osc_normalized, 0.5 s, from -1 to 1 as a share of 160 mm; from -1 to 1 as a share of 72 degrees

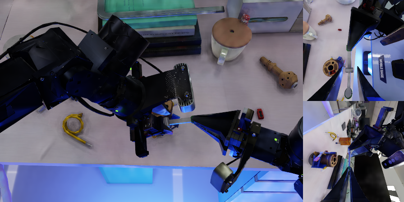R 230 -80 197, 43 90 -11, 5 10 99, 4. L 228 -17 200, 2 -60 -80, -100 -8 3, 29. Camera 6 3 682, 48 1 -88, 0 -100 -1

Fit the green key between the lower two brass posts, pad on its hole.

[0.000, 0.000, 0.000, 0.000, 0.000, 0.000, 1.00, -0.009, 0.165, 0.208, 0.000, -0.004, 0.004, 0.35]
